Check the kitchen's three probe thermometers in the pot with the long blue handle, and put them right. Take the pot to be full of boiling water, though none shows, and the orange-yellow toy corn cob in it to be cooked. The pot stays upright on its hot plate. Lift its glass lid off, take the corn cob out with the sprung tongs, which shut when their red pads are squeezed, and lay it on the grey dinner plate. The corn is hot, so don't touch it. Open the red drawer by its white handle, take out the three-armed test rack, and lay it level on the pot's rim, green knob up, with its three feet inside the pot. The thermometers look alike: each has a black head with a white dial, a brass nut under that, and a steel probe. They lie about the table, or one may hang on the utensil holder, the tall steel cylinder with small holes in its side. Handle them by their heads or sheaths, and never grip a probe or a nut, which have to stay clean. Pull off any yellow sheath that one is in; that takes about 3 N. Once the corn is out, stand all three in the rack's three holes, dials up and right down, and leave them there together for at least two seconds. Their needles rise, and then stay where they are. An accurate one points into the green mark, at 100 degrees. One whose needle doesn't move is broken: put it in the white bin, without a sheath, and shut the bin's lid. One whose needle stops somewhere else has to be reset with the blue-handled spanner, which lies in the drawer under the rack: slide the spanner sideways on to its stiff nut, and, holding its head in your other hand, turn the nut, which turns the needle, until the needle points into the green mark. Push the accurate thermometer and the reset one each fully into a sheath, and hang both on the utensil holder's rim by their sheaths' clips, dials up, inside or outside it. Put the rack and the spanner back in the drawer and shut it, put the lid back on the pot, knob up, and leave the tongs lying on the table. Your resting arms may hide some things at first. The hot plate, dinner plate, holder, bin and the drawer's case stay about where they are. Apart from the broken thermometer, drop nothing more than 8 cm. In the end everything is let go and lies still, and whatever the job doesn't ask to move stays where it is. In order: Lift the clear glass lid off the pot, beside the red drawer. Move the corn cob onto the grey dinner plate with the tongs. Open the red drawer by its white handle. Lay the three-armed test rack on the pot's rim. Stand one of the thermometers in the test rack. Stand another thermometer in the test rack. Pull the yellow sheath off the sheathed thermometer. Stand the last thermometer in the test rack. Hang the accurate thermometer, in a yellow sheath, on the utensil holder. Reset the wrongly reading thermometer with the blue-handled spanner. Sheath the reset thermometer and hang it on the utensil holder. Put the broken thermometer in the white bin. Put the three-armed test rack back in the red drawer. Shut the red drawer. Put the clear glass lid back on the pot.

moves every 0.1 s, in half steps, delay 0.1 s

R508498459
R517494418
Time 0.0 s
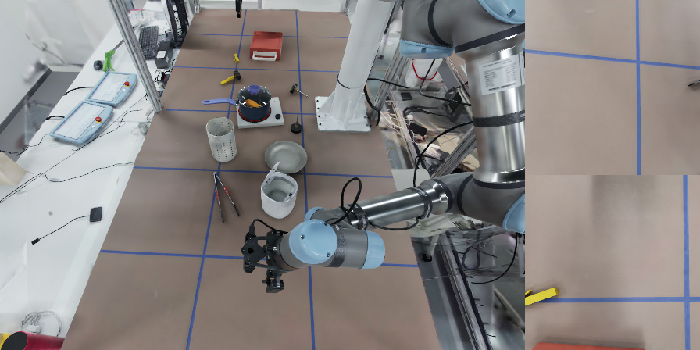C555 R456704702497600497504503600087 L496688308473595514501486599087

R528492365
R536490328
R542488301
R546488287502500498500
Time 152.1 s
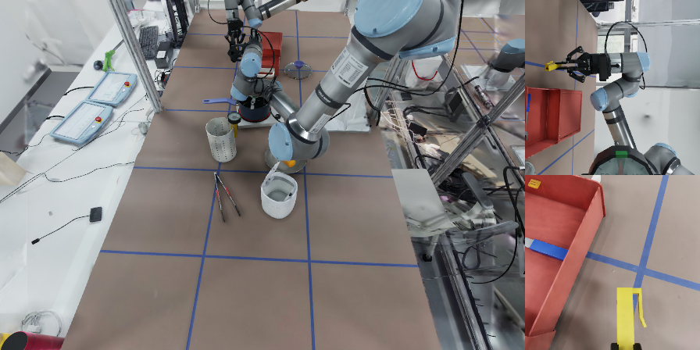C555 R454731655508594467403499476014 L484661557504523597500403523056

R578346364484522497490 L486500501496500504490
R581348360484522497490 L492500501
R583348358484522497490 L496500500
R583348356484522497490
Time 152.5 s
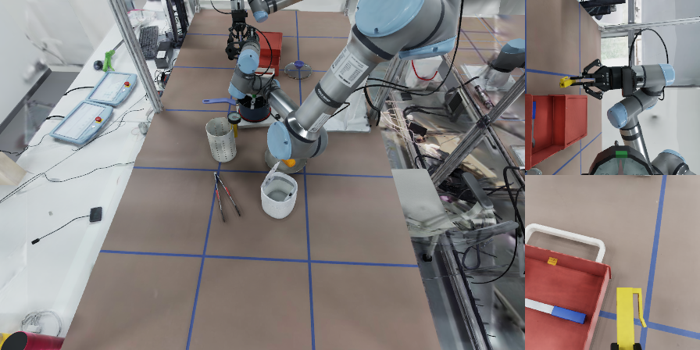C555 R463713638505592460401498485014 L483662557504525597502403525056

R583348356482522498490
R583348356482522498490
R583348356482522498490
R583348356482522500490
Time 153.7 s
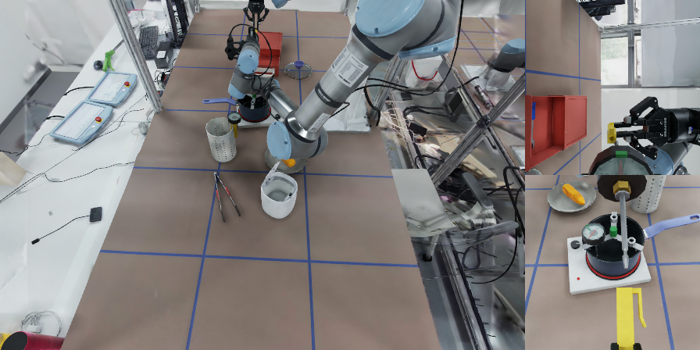C555 R484674601496584446400499505014 L483661557503525597502403525056

hold
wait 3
L499502508498502500490
L499506516496504500490
L500508524496504500490
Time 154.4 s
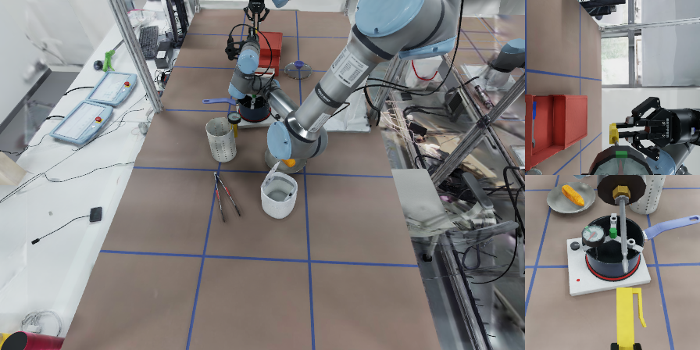C555 R484673601496584446400499505014 L483662557504525597502403525056

L499508530
L499508532
L501508532
L502512542
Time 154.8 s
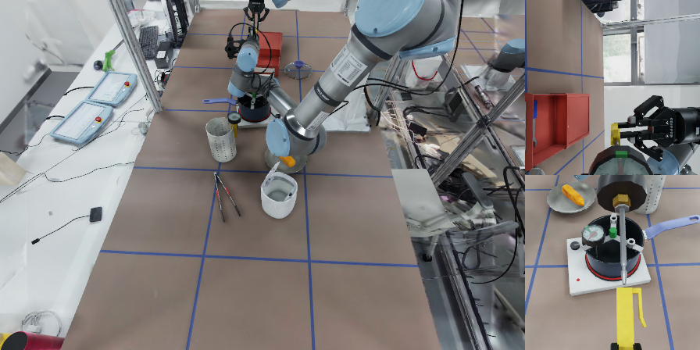C555 R484674601496584446400499505014 L483663561505526596503404526056

L503514552
L504518564
L504518570
L505520576
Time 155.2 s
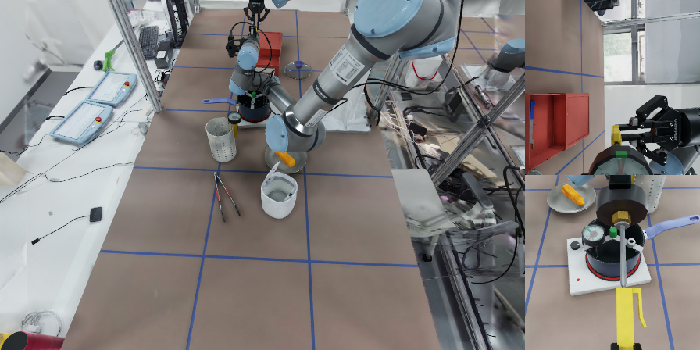C555 R484674601496584446400499505014 L484665567505527596503404526056

L505520578
L504518568
L503514558
L502512548
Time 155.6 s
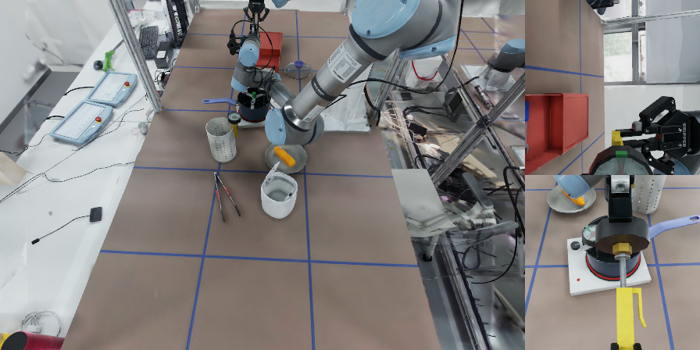C555 R484674601496584446400499505014 L484667575505527596503404527056

L502510542
L503508530
L502506520
L501502512
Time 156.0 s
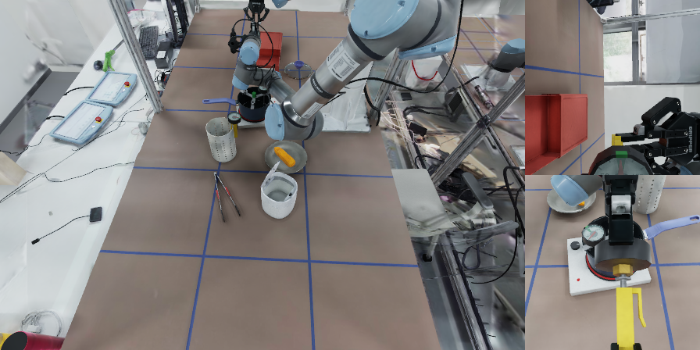C555 R484674601496584446400499505014 L484668579505527596503404526056

L501502506
L500500504
hold
hold
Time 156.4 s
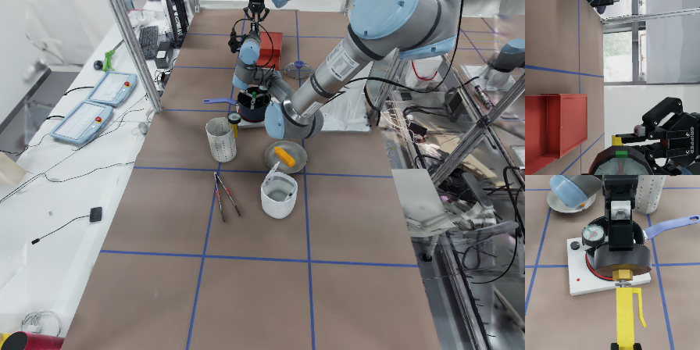C555 R484674601496584446400499505014 L484668580505527596503404526056

hold
hold
R500500498500500500530
R500498498500500498530
R500498498500500498530
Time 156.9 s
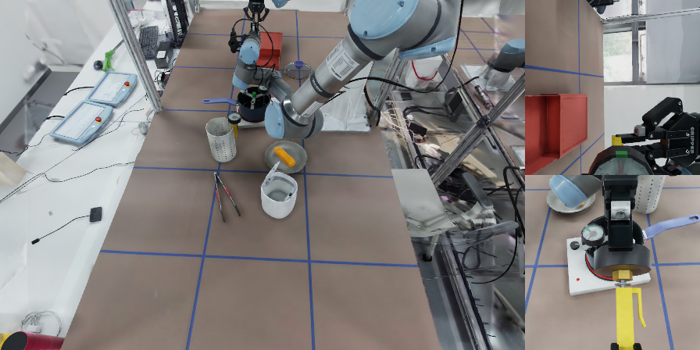C555 R484674601496584446400499506014 L484668580505527596503404526056

R500498498500500498530
R500500500500500500527
R500502500500500500512
hold
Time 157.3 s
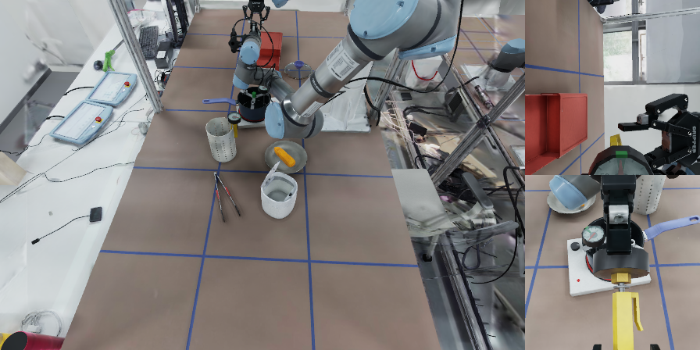C555 R484673601496584446400499505044 L485669580505527596503404526056

hold
R502478518
R503452534
R505426550 L487500465493492493490
R505408558 L476500432489482485490
R504426548 L449510388475460470490
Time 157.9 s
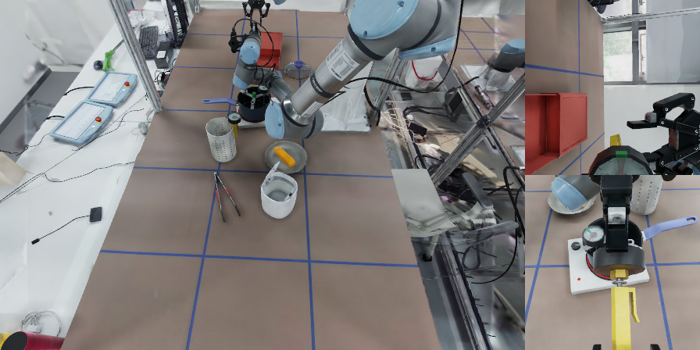C555 R484668605496584446400499506045 L484668579504528596501404528056

R505446532 L428520354464440457490
R504468518 L414528331455426448490
R503484510 L405534318448416441490
R502492504 L402536310446410439490
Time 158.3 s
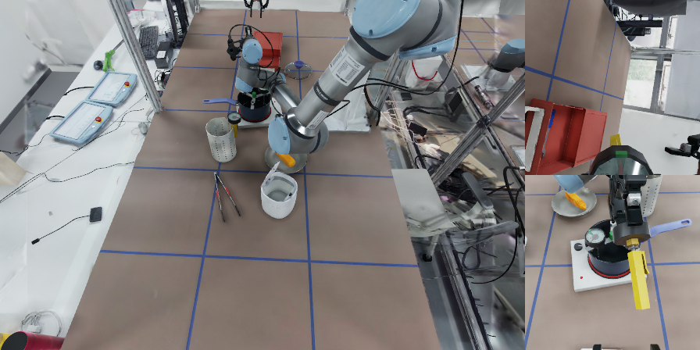C555 R485661609496584446400499506045 L476671562488543590476411539056

R502496502 L399538304444408437490
L399538302444406437490
L401538300444406435490
L401538300444406435490
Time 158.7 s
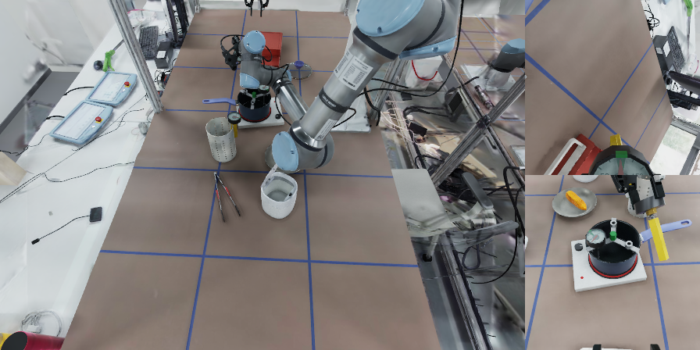C555 R485661609496584446400499505045 L463675540472567568439433541056

L403538300444406435490
L405536300444406435490
L407534304446406437490
L408532306446406437490
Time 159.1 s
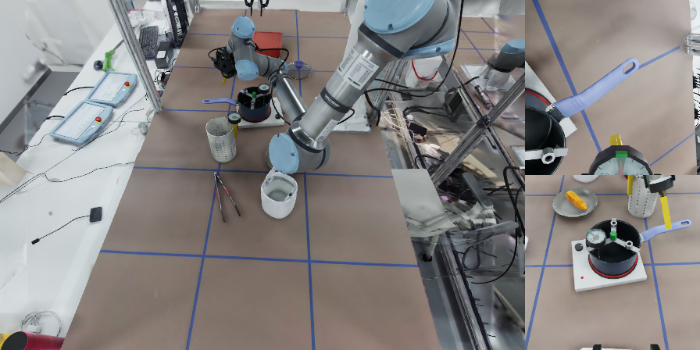C555 R485661609496584446400499505045 L452680516473588538411462525056

L408532306446406435490
L413530317448412439490
L420526329450418442490
L442516375464440457490
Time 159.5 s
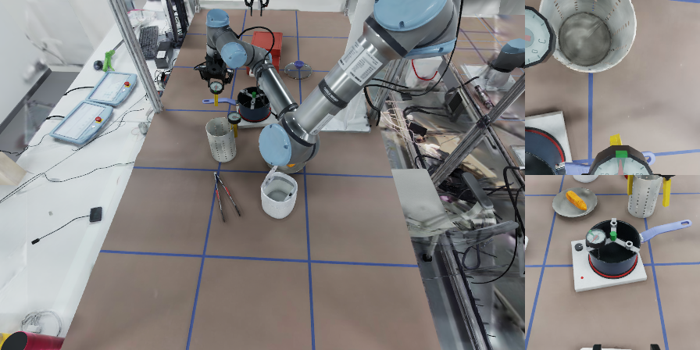C555 R485661609496584446400499505045 L440685493488599509401489494056

L462510417475460472490
L480504454487476485490
L490502477493488493490
L495500488498494496490
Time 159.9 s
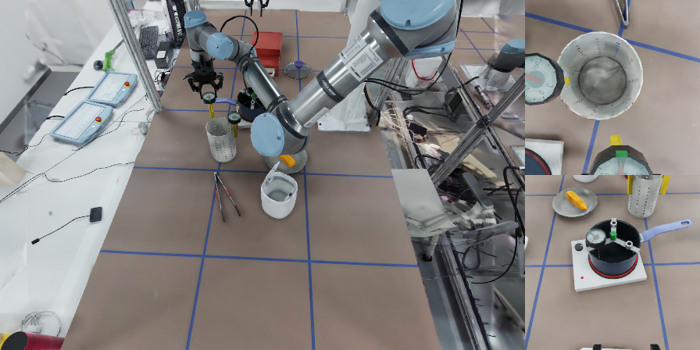C555 R485661609496584446400499505045 L436686484499600498402499479056

L495500494
hold
hold
hold
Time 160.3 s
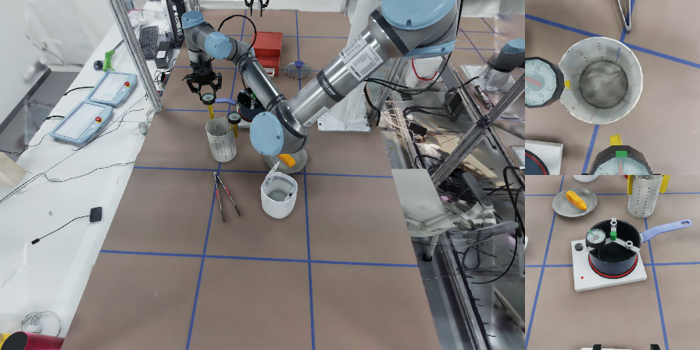C555 R485661609496584446400499505045 L436686483500600498403500477056

hold
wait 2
L514504483504500502490
L527508461506500501490
L530510455506500501490
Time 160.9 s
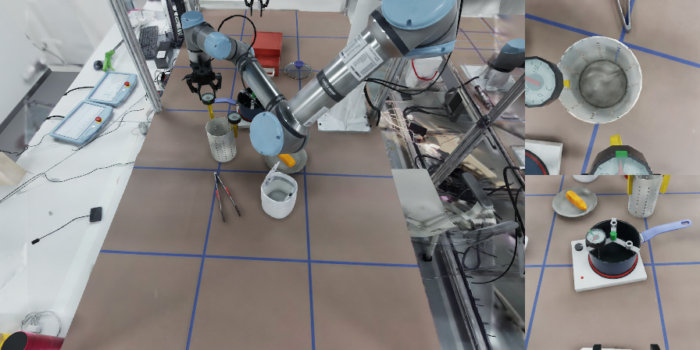C555 R485661609496584446400499505045 L436686482500600499403500477056

L526512455
L519510468
L512506479
L507512487
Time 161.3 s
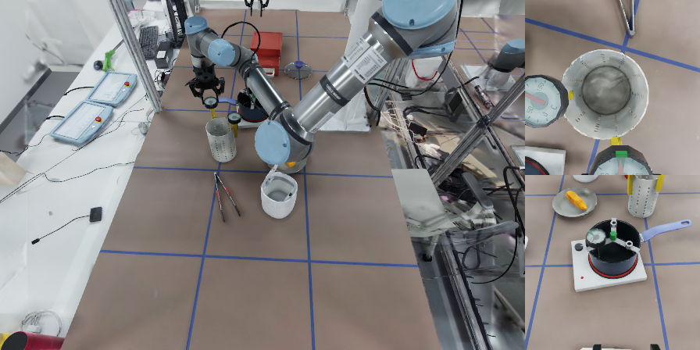C555 R485661609496584446400499505045 L439687477499600501403500477056

L503516494
L502522496
L502526498
L502532498
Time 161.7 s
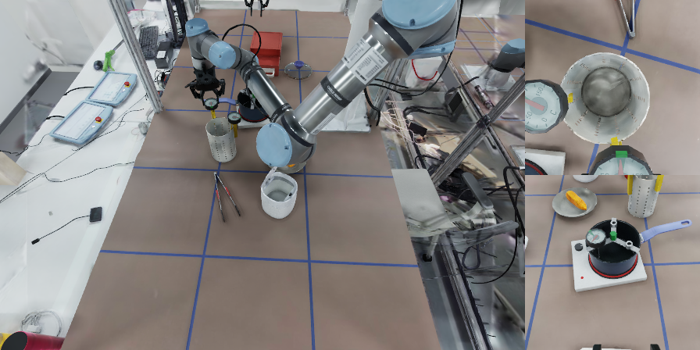C555 R485661609496584446400499505045 L439689477499600501403499477056

L504536500
L504536500
L504538500
L504538500
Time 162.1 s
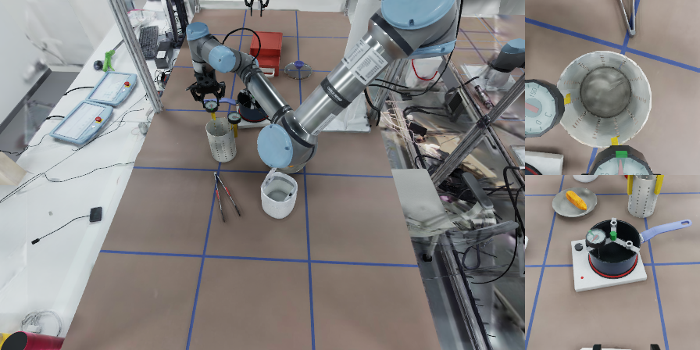C555 R485661609496584446400499505045 L439692477499600501403499477056

L504538500
L504530500
L504524500
L504516500
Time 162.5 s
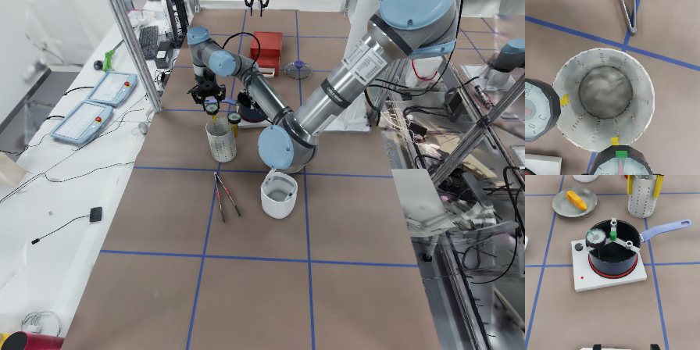C555 R485661609496584446400499505045 L439695477499600501403499477056

L504512500
L504508500
L504508500
L504506500
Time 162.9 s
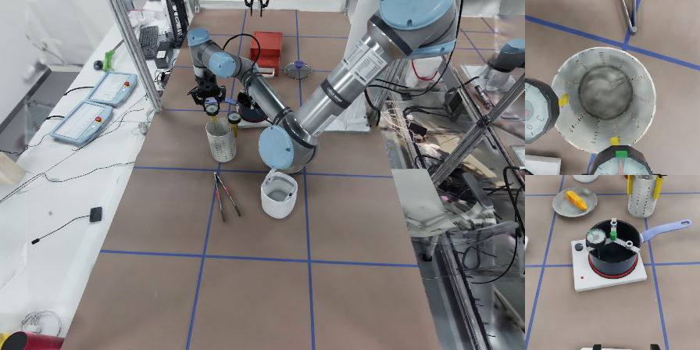C555 R485661609496584446400499505045 L439696477499600501403499477056

L502504500
hold
hold
hold
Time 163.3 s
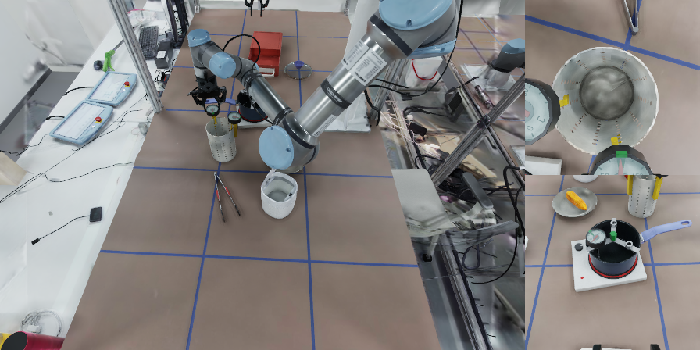C555 R485661609496584446400499505045 L439697477500600501403500477056

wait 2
L500498500500500500520
L500498500500500500520
L500498500500500500520
L500498500500500500520
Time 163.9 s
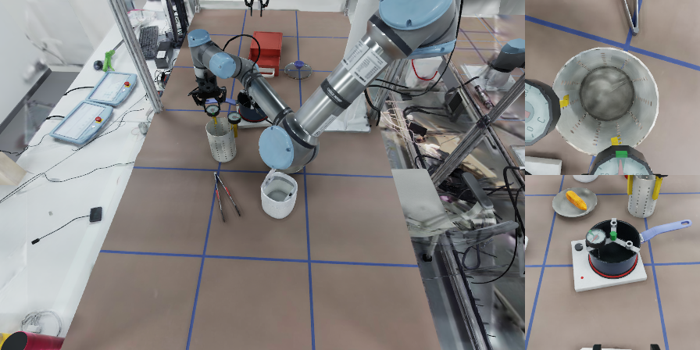C555 R485661609496584446400499505045 L440697477500600501403500477056

L500462502500502500520
L502426504500502500506
L538422537500528500500
L569428570500554502500
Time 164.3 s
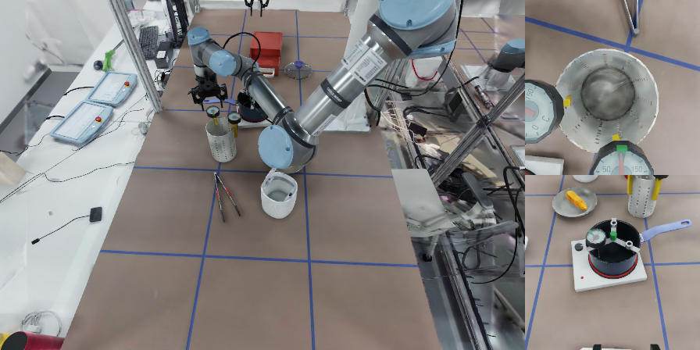C555 R485661609496584446400499505045 L440693477500600500402500478076

L604456601500578500500
L628482625500596500500
L643498635500606500500
L650506643500610500500
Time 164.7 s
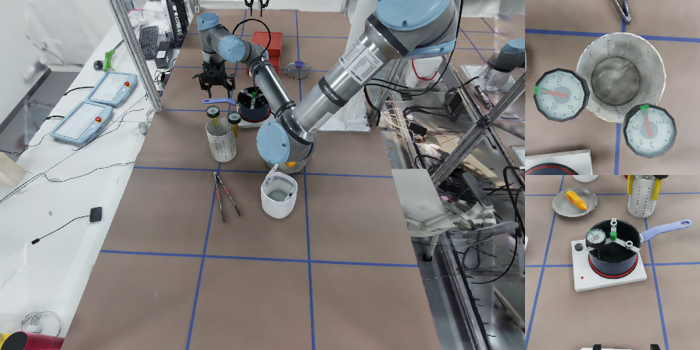C555 R485661609496584446400499505045 L452688489500600500401500511076

L652512645500612500500
L652514647500614500500
L654514646500614500500
L654514646500614500500
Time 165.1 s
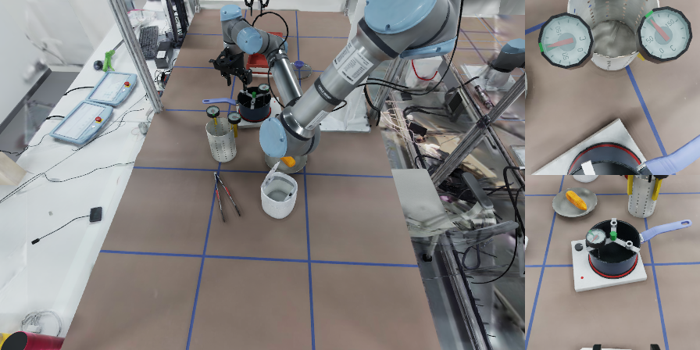C555 R485661609496584446400499505045 L470689506500600500416500555076

L654514646500614500500
L654514646500614500500
L645512637500606500500
L636512628500600500500
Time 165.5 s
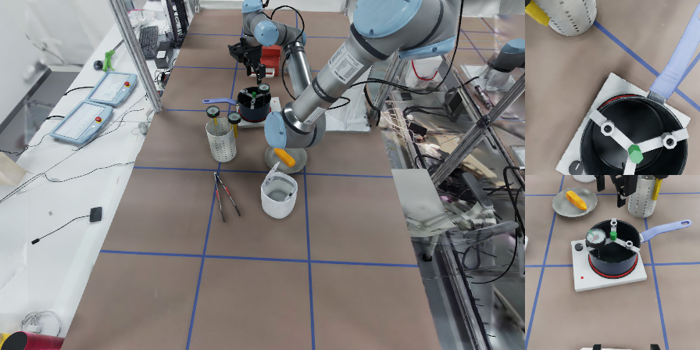C555 R485661609496584446400499505045 L488691524500600500450500587076

L599508595500572500500
L566506564500548500500
L537504535500526500500
L520502518500514500500
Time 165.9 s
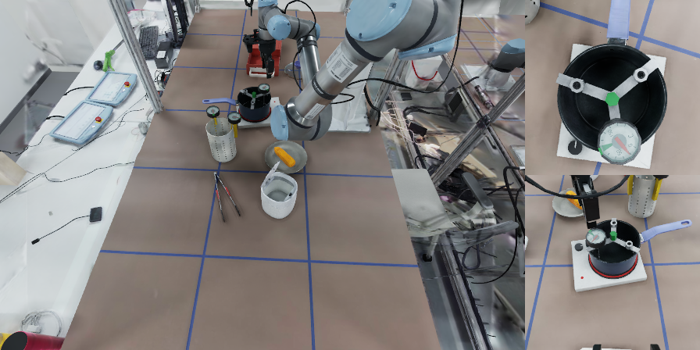C555 R485661609496584446400499505045 L500692535500600500477500597076

L509502509500506500500
L504502504
hold
hold
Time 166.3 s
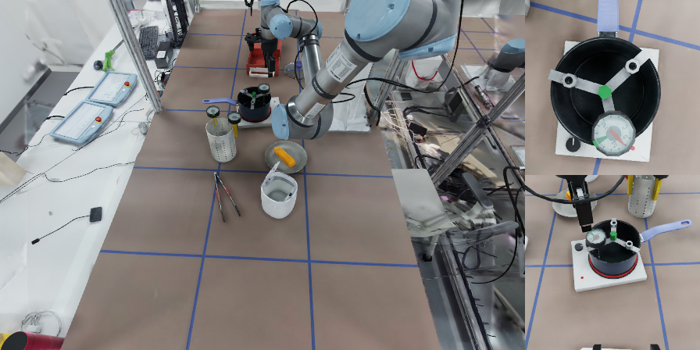C555 R485661609496584446400499505045 L501692536500600500480500598076

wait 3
L485528493500502500500
L471556487500504500500
L462582481
L458596480500506500500
L464594483
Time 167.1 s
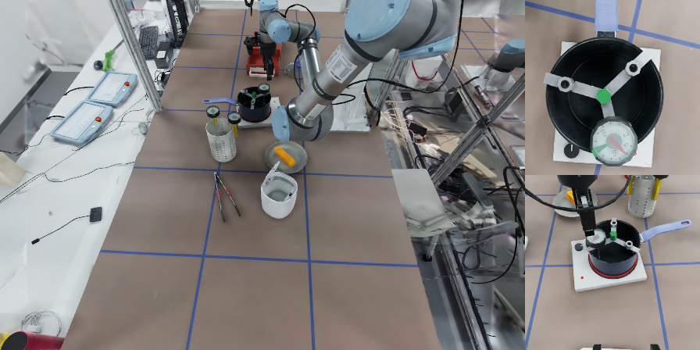C555 R485661609496584446400499505045 L498699535500600500481500598076

L475588486
L483568490
L491552493
L496540496
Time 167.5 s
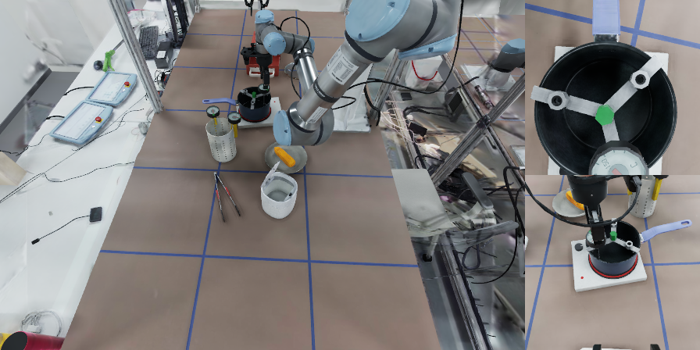C555 R485661609496584446400499505045 L495708533500600500483500598076

L500530498
L500522498
L500514498
L500508498
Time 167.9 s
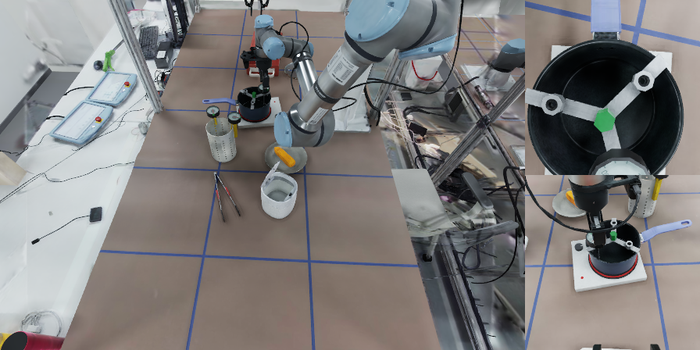C555 R485661609496584446400499505045 L495711533500600500483500599076

L500506498
L500504498498500500460
L502502498498500500460
L502502498500500500460
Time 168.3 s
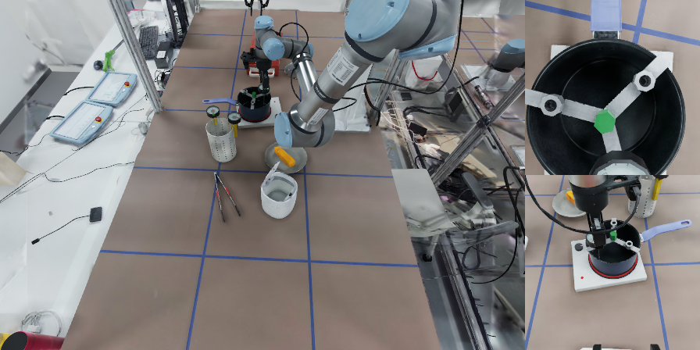C555 R485661609496584446400499505045 L495712533500600500483500599076

hold
L500498500500500500460
L500498500500500500460
L500498500500500500460
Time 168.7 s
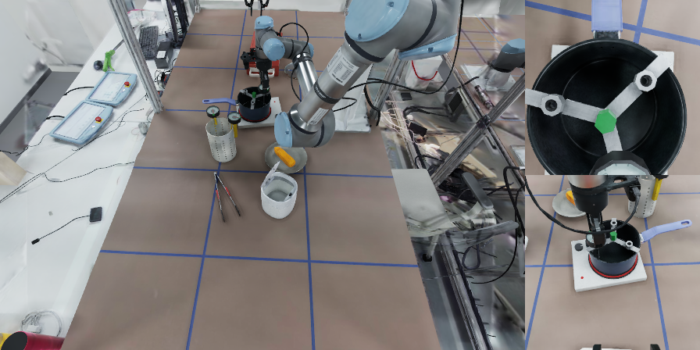C555 R485661609496584446400499505045 L495712533500600500483500599056

L498492498505500491460
L496486498510500483490
L494466497510500481490
L489448495510500481490
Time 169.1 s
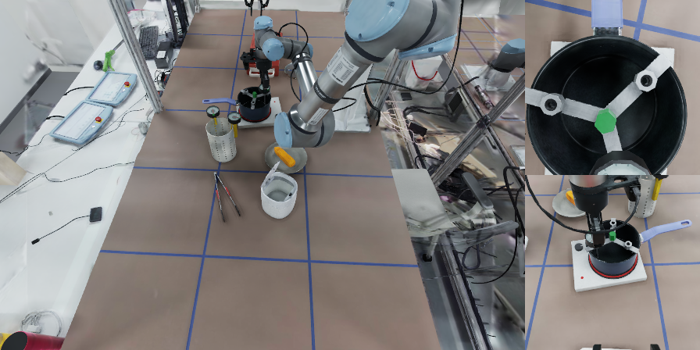C555 R485661609496584446400499505045 L495711533504600502483499599056

L487428495507500487490
L490410497505500491490
L488396499
L488390499
